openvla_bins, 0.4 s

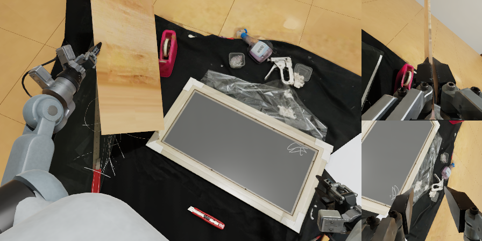R 357 165 757, -19 -38 91, -14 -90 -41, 39. L -260 -243 935, 34 -75 56, 79 -9 -60, 3. Camera 1187, 0 -40 -92

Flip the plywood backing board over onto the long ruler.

128 128 128 128 128 128 100 94 132 141 119 140 103 0
